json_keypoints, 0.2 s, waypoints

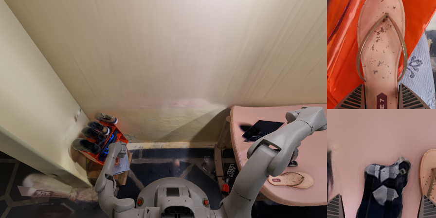R 354 -652 817, 0 -32 -95, -98 -17 5, 119. L 529 519 304, 19 39 -90, 18 -92 -36, 54. Camera -60 32 1655, 66 3 -75, 2 -100 -3
{"right": {"points": [353.5, -613.9, 930.3, 422.2, -640.5, 812.8, 285.4, -663.8, 820.3]}, "left": {"points": [506.6, 472.2, 411.8, 535.6, 485.0, 290.4, 522.6, 552.4, 316.7]}}

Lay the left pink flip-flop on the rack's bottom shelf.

{"right": {"points": [353.9, -613.9, 930.3, 422.9, -640.4, 812.7, 285.2, -663.9, 820.4]}, "left": {"points": [508.5, 475.4, 414.5, 534.5, 506.9, 300.5, 528.3, 537.6, 312.5]}}
